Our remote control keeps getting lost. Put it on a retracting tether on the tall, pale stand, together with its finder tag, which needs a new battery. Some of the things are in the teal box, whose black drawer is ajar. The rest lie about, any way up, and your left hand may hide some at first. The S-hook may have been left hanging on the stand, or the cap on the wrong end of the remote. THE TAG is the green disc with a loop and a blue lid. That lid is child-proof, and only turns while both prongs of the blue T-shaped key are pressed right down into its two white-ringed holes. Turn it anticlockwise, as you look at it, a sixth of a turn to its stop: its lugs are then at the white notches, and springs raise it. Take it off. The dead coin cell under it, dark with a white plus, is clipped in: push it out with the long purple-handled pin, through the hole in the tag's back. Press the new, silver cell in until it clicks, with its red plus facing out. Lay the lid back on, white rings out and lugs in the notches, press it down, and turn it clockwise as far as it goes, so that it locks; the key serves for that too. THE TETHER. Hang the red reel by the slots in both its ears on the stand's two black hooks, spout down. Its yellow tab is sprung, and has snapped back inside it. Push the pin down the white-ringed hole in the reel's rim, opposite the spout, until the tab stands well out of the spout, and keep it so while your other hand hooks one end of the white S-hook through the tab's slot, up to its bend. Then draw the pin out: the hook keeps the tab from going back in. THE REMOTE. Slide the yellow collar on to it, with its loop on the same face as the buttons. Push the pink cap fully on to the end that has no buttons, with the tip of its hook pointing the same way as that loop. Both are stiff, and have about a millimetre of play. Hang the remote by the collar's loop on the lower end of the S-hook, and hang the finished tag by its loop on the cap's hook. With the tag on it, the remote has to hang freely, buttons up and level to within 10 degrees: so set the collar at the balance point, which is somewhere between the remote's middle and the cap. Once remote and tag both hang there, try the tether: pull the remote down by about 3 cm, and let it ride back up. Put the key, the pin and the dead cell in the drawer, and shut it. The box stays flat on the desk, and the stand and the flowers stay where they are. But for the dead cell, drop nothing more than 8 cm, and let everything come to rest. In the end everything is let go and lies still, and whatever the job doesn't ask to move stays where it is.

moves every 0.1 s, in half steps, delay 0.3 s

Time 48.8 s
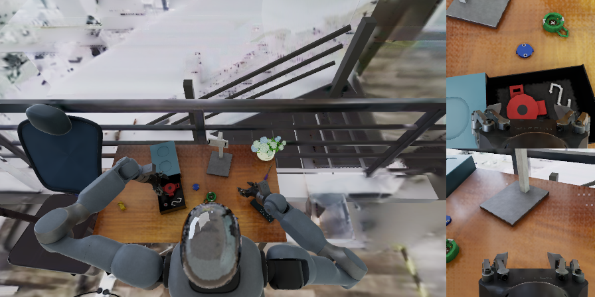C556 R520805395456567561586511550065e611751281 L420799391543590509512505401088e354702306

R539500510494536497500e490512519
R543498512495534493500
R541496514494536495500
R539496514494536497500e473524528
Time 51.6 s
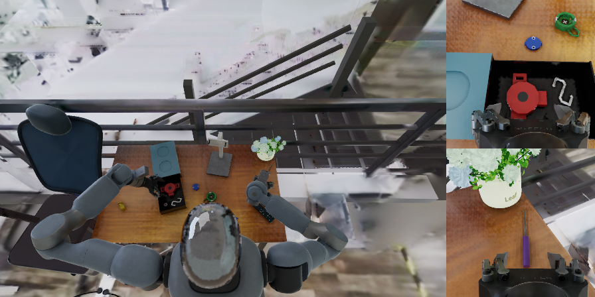C556 R553805404527578557590501456061e603754306 L415804391548586514527501404088e352703301

R507514511 L506522503
R507512509 L506520501
R503508506 L504514498
R503508506 L502512498
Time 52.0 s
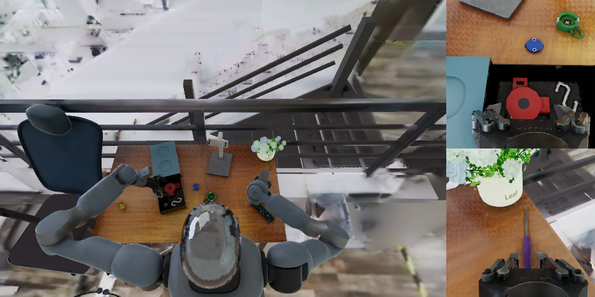C556 R554809406527578557590501456028e604752308 L419807392549586514526501403088e353704304

R501508506 L502514498
R503510506e503492510 L504516498
R501510508e503490510 L504516500
R503504506 L502510500
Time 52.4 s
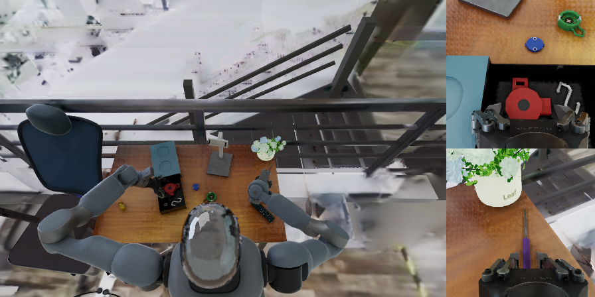C556 R556811408527578557590501456028e604752308 L420809392549586514526501403088e354705305

L498506498
L498504498
L498504498
L498504498
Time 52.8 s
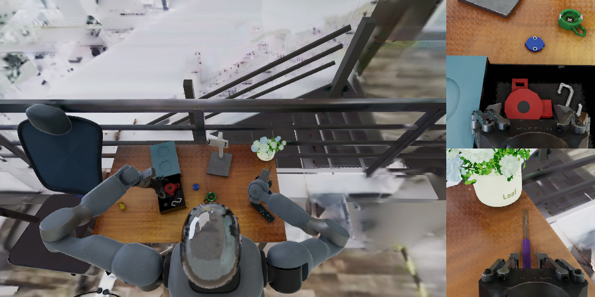C556 R556813409527578557590501456028e604751309 L421811392549586514526500403088e354706306

L498504498
L498504498
L498504498
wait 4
R500500500500500500472 L500500500500502498460
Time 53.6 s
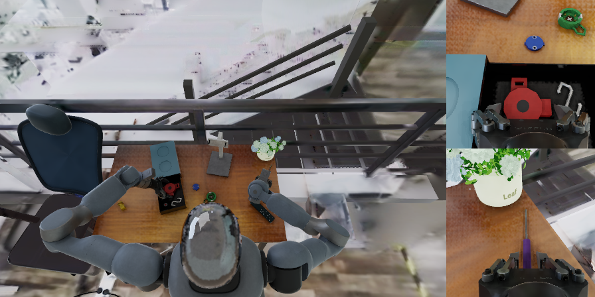C556 R556813409527578557590501456028e604751309 L421812392549586513526500403088e354706306

R500500500500500500472 L500500500500502498460
R500500500500500500483 L500500500500500500460
R500500500500500500489 L500500500500500500460
R500500500500500500489 L500500498500500500460
R500500500500500500489 L500500498500500500460
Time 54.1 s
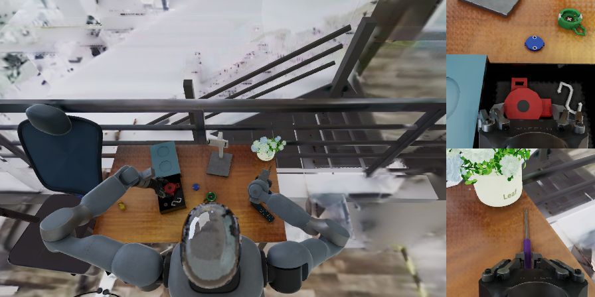C556 R556813409527578557590501456012e604751309 L421812392549586513525500403075e354706307

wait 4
R488472477 L500462500
R476442453 L500426500
R468428459503488492490 L521408514514504499490
R471430471506478484490 L540414518526506501490
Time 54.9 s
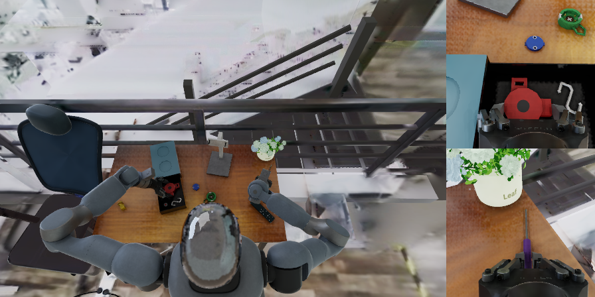C556 R556813409527578557590501456012e604751309 L421812392549586513526500403075e354706307

R483444486508472479490e533424533 L555434513532508501490
R492450499508468475490e520466502 L561446514536510501490
R488468499506468478490 L563454512536512500490
R490470501506468478490 L563454512536512500490
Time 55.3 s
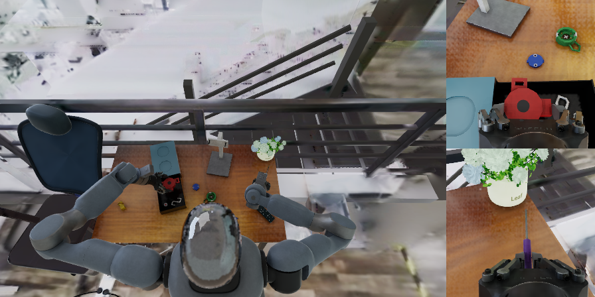C556 R552800401528575561593494465012e609741313 L424796394548585522524511404075e352702300

R492468501508470477490 L561454514536510500490
R490468501508470477490 L563454512536510500490
R490468501506468477490 L563454512536510501490e499512490
R492466503506468477490 L563456510536510501490e500514496
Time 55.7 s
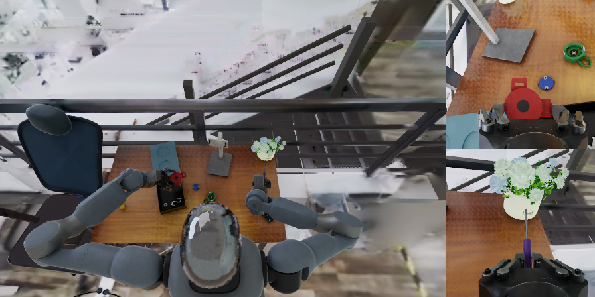C556 R550792402525567570597479486012e613735313 L435787398549577541518537409075e351702295

R492466501506470478490 L561456512536510500490
R492468501506470478490 L561458510536510500490
R492468501508468477490 L561456512536510500490
R492468501508470477490 L564460508534512501490
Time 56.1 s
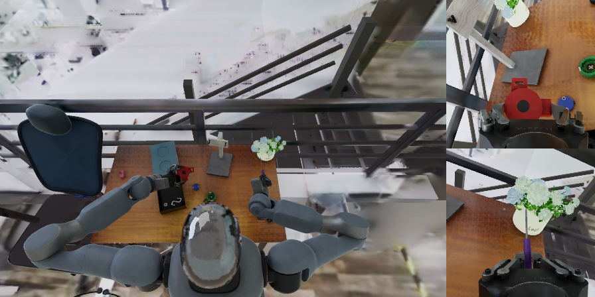C556 R549786403519559578593463506012e617729310 L446777402551564557512560421075e351704293

R492470499506470477490 L561458512534510501490
R492468501506470477490 L559458512536510500490
R494468501506470477490e518448482 L557460512536510501490
R492466503508470477490e518446480 L557462512534508501490
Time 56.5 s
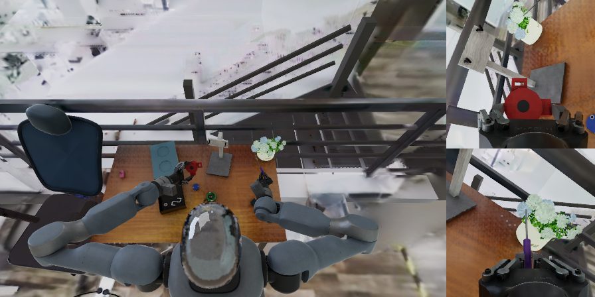C556 R547780403510553585582447524012e621722306 L457768406555548569507579439075e352705296

R494466503508470477490 L559458514534508499490e515534536
R494468501506470477490 L557460514536510501490e517538534
R496468502506470477490 L552460519536508501490
R494466503508470479490 L550460521536506501490
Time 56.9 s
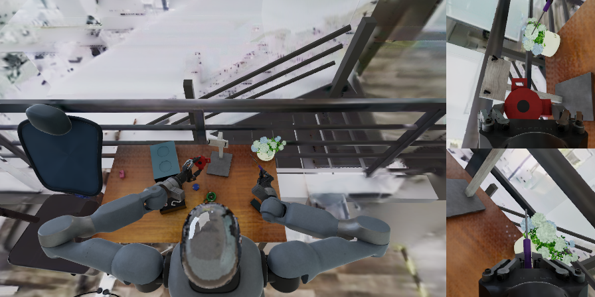C556 R545773404498547588564433537012e624713301 L469759408559529575503593462075e354709303

R496468504508472479490 L550460523534508501490
R494468503508472477490 L550464525534508501490
R494468503508470477490 L530478539520504500490
R496466504506470477490 L514498546
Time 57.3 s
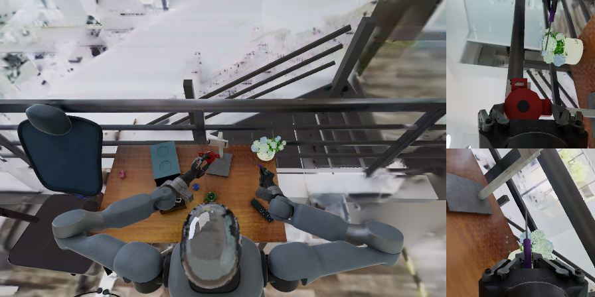C556 R543767405486544588543422546012e627705294 L481750411564509576500599488075e358716311

R501468506506472477490 L501498532e509514511
R497464508508472477490 L501494514e504512500
R499466508510472477490
R497464508510470477490
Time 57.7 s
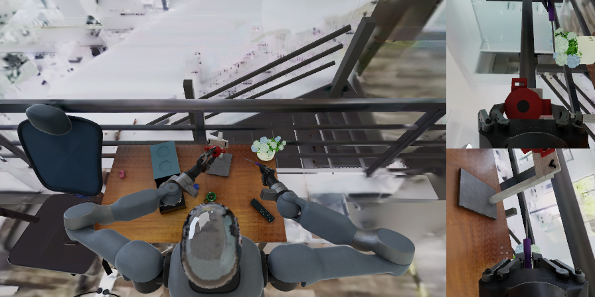C556 R541761405473544586518415549012e628701287 L487747418566501575500600499075e362719318

R499466506508472477490 L500496502
R499464508508472477490 L500496502
R501478506505484486490
R503478508505486488490
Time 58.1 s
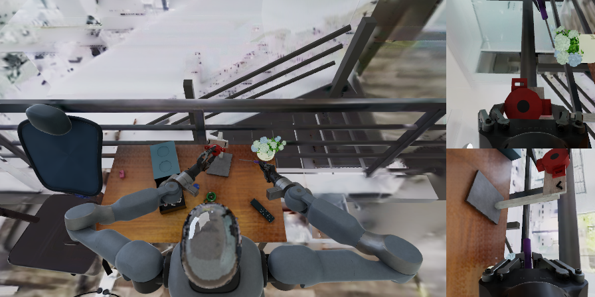C556 R539755405462545581492411546012e629699281 L487747418566501575500600499075e362720318

R496480504505482486490
R501474508507484487490
R502486504503490492490
R502488504503492494490
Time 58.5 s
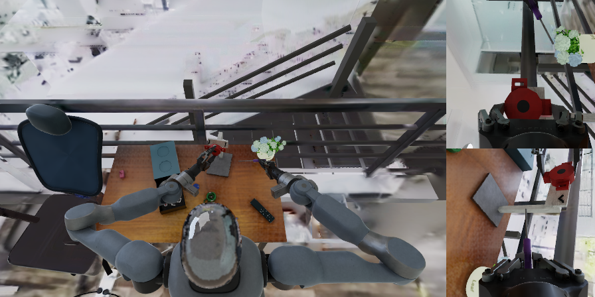C556 R538751405455547576475412540012e629698280 L487747418566500575500600499075e362720318

R500488504503490492490
R500484504505490490490
R499484506505488490490
R498486504505488490490
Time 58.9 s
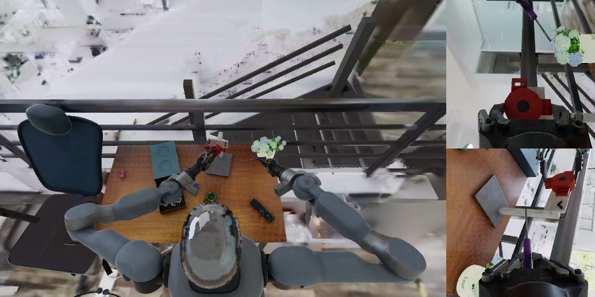C556 R537749406452548573468413536012e629698280 L487747418566500575500600499075e362720318

R499488506503494494490
R498494502
R498496502
hold
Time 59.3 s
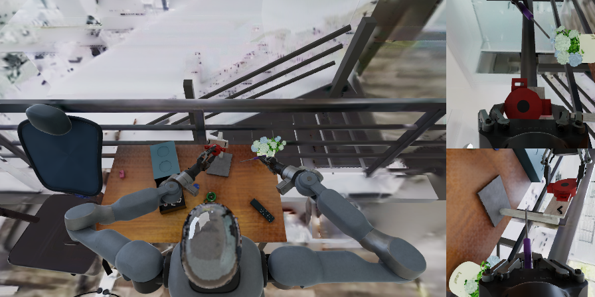C556 R537746406450550571459414531013e629698280 L487747418566500575500600499075e362720318

hold
L503500506
L505500513502500500490
L505500513
L505500511
L505498511
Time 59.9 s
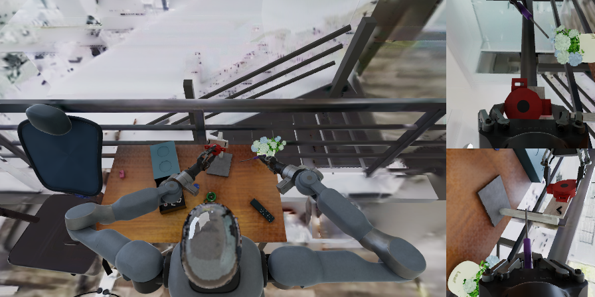C556 R537746406449550570458415531013e629698281 L487747419566501575500600500075e362720319

L505498511
L503500508
L503500506
L501502506
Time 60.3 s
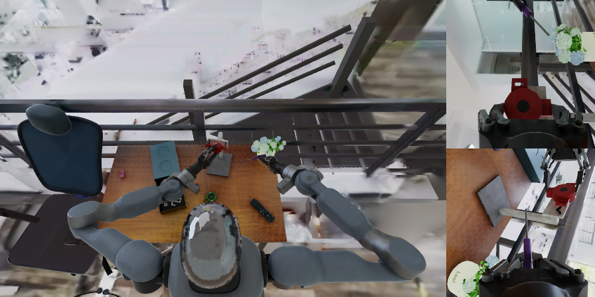C556 R537745406449550570458414530013e629698281 L488747421566500575500600501075e364721321

hold
hold
hold
hold
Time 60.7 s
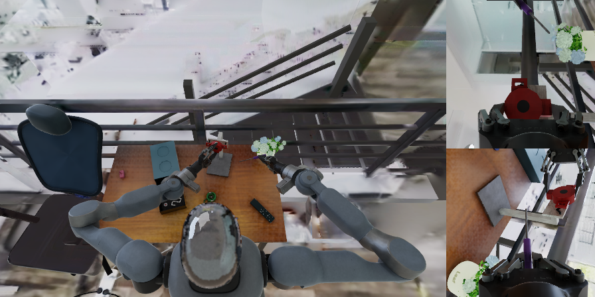C556 R537745406449550570458414530013e629698281 L488747423566500575500600501075e364721322

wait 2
L502498498
hold
L502500504
L503502510
L503508514
L501510512
L499506508
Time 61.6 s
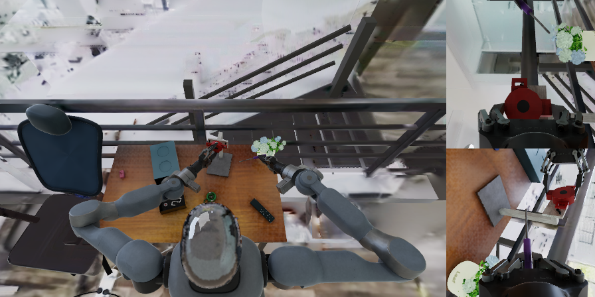C556 R537745406449550570458414530013e629698281 L489747423566500575500600500075e365722322

L499508506
L499508508
L499508506
L499510506
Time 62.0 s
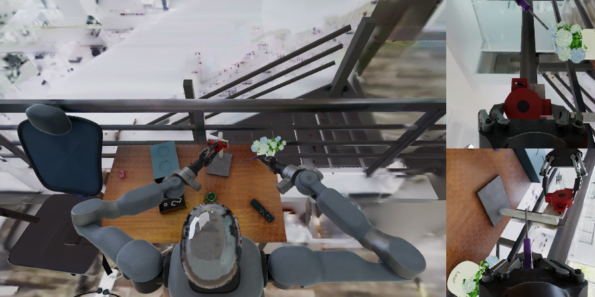C556 R537745406449550570458414530013e629698281 L489748425566500575500600500075e366722323

L501512506
L500510502
L500506500
hold
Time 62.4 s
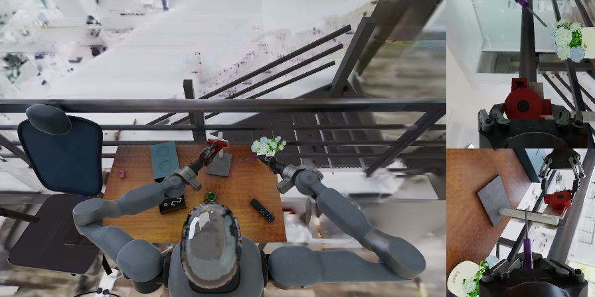C556 R537745406449550570458414530013e629698281 L489749427566500575500600501075e366723324

hold
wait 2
L500502498500502502514
L500502498500502502514
L498500500500500500512
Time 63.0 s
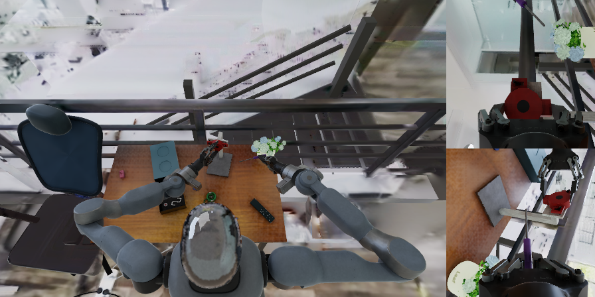C556 R537745406449550570458414530013e629698281 L489750427566500575500600501075e367723324

L498502502500498500505
hold
hold
hold
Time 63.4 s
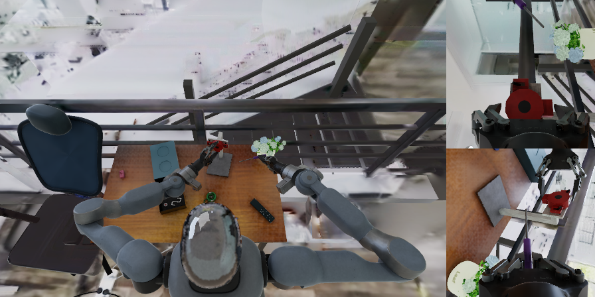C556 R537745406449550570458414530013e629698281 L490750427567500575500600501087e367723324

L487502487
L478500476
L477500472
L490500479
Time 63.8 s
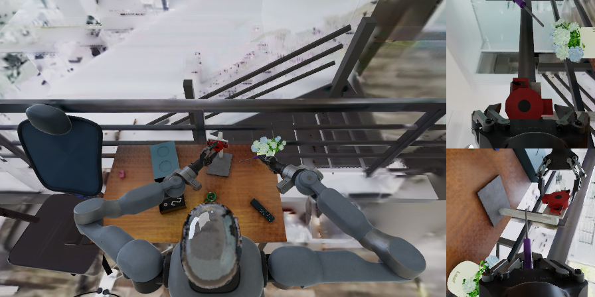C556 R537745406449550570458414530013e629698281 L489750427566500575499600501087e366723324

L494502483
L492500483
L490500483
L493500485
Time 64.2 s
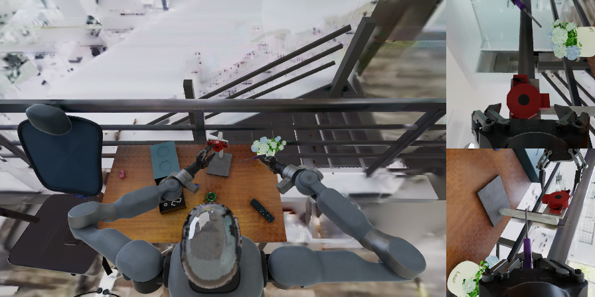C556 R537745406449550570458414530013e629698281 L485750423566500575499600501087e363722320

L495500485
L493500487
L493500487
L495502487
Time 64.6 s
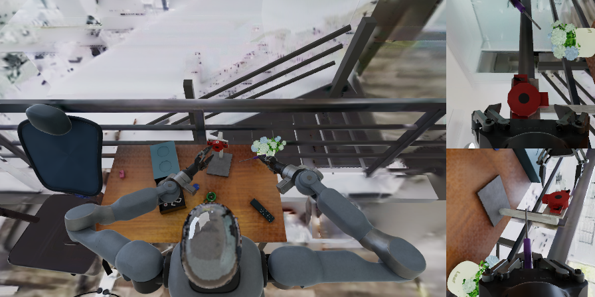C556 R537745406449550570458414530013e629698281 L483750421566500575499600501087e362721318

L499502492
L503500494
L502500496
hold
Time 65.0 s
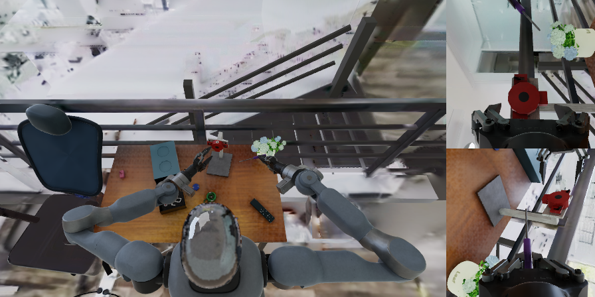C556 R537745406449550570458414530013e629698281 L482750419566500575499600501087e361720316

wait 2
R485482507509486493490 L485514485505510513460
R469466513515474485490 L470530473508518525460
R466454521520472482490 L454538477509516531461
R466456519520472482490 L458536476509516531480
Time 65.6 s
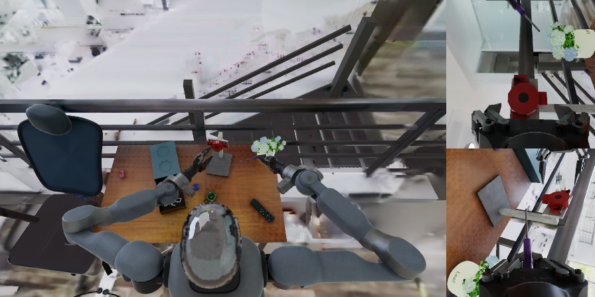C556 R536745406448550570456415529013e629698281 L482751418567500574498600502083e360719315

R466458519518472484490 L458536476509516531492
R466458519518472484490 L458536476509518531500
R466458521520472484490 L458536476509518531500
R466460521520472484490 L458536476511516531500
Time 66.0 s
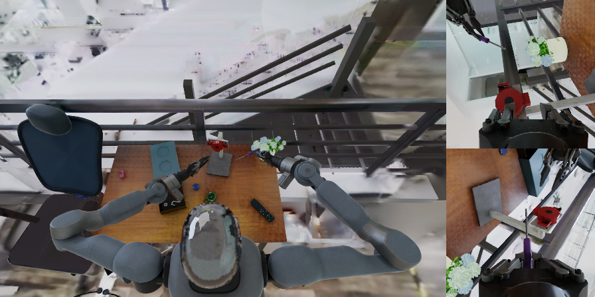C556 R529737409440548564442419507013e628699288 L475758411576511564478597510041e356713308

R466462521518472482490 L458536476511516531500
R466462521518472484490 L458536476509518531500
R466462521520470484490 L456536476509518531500
R468466521520472484490 L456536476509516531500
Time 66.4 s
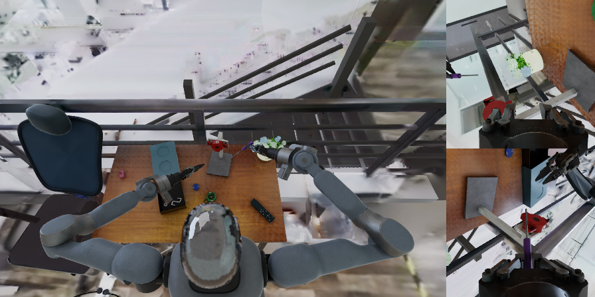C556 R521730412433548556433427483013e626699298 L468765405580524555459588522040e353709302

R466466521518472484490 L458534476509516531500
R466466521518472484490 L460532476509518531500
R466466523520472484490 L460534476509518529500e496500478
R466468521518472484490 L458534474509518529500e496500478
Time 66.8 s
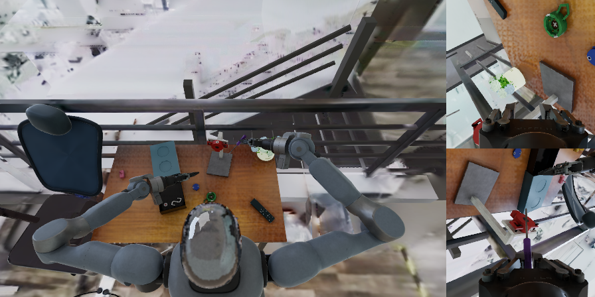C556 R514724415428550549431438462013e624698308 L461772399580537547445577533040e352706298

R470472519518472482490 L458536474509516529500
R474470524520474480490 L460532474511516529500
R470474523518474482490 L465530470511518529500
R468476521518472482490 L465532468509520531500
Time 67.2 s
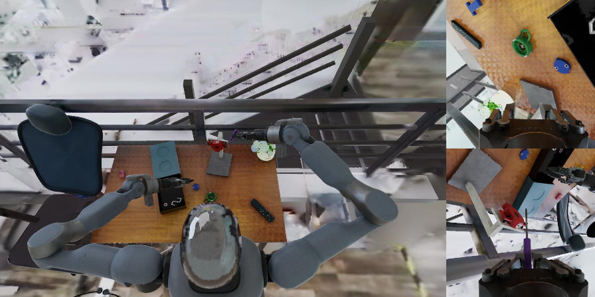C556 R504717418424553538437454437013e617688320 L452781393575554538434558547040e351705293

R470478521518472484490 L467532471509520531500
R468478523518472484490 L467530471509518529500
R468480523518472484490e443434533 L465532468509518529500
R468480523520472484490e437426528 L465532468509518529500
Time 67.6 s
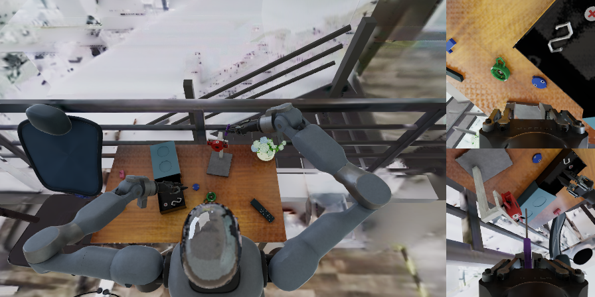C556 R497712421425559529447472420013e609675328 L444789387566567533430538561040e350704290

R476486524518476482490 L471528471507518527500
R478492518513480485490 L476524476506514523500
R483496514511484489490 L480518480506512517500
R493498511507492495490e474470503 L489510489503506508500
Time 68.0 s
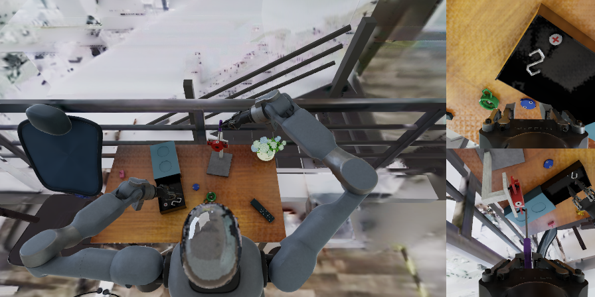C556 R490708424426564521464489407013e598664335 L436796381554578530433518572040e350703287

R499506506e484474494 L491508491501504508500
R504514502 L491510491503506510500
R502518502 L491510489503506508500
R500516498 L491508491501504506500
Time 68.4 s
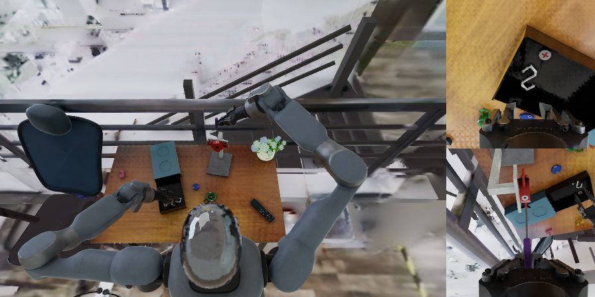C556 R486707426428567518473497404013e591659339 L433800377547583529437509577040e350702286

R500516498e494488497 L491508493501504506500
R500516498e492486495 L493508493501504506500
R502514500 L493508491501504506500
R500512498502498498490 L493508491501504506500
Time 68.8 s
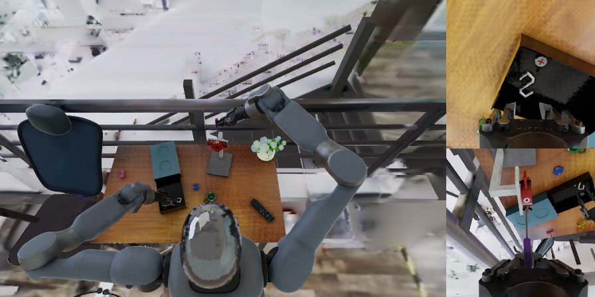C556 R487709426429568519472497404013e590658338 L431801376544585530439504579040e350702285

R500508498 L497504494
R500506498
R502504500
R502504500
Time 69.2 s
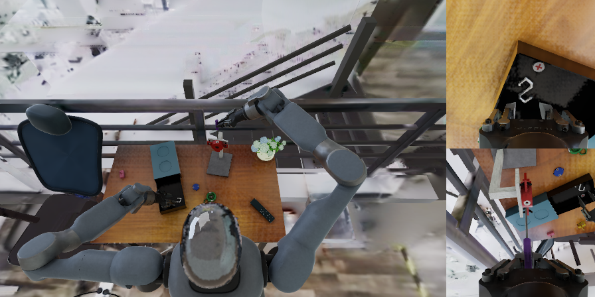C556 R487711426429568519473498404013e589656338 L429803375541586529442500581040e350702285

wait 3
L506514505
L513526507
L515528508
L509522509
L505518509
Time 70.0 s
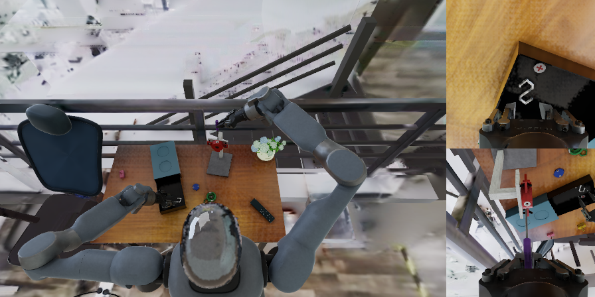C556 R487712426429568519473498404013e589656338 L430805375540587529442500581040e350702286

L505514507
L503510506
L503510506
L503510506
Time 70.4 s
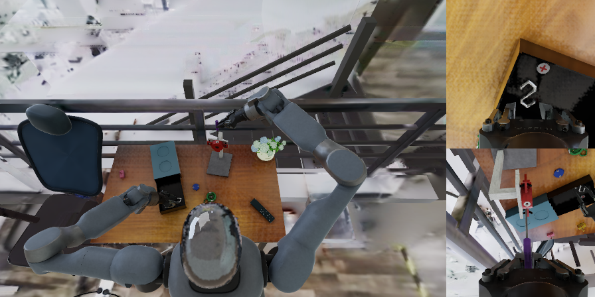C556 R487712426429568518473498404013e589656338 L432809376541587529442500581040e350704290

L504512504
L503512506
L502508504
L502502504
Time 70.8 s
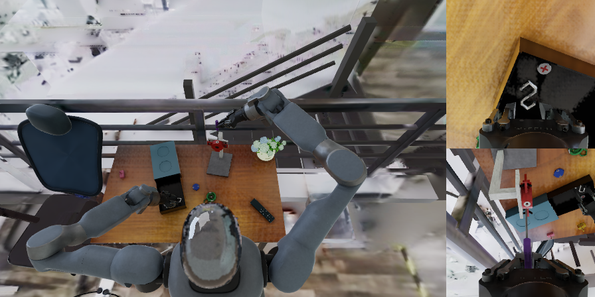C556 R487712426429568518473498404013e589656338 L433811376541587529442500581040e351705292

hold
hold
hold
hold
